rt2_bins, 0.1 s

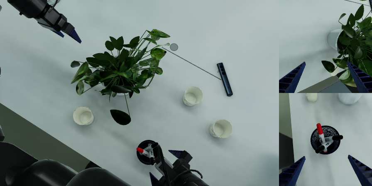R 200 -100 132, 12 61 -79, 98 -20 0, 103. L 407 403 241, 9 -47 -88, 0 -88 47, 103. Camera 199 -11 1032, 20 12 -97, 52 -86 0

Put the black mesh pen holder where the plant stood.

0 126 121 137 128 128 128 0 128 128 128 128 128 128 1
